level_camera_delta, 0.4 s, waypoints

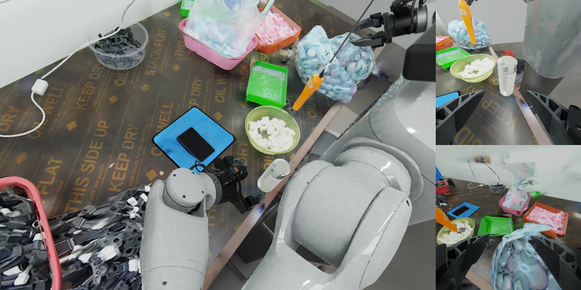R 546 464 749, -78 59 23, 29 2 96, 79. L 194 615 267, 78 49 39, 45 -1 -89, 79. Camera 747, 14 85 51, 99 -16 0

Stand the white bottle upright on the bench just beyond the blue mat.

L583533541505508494500
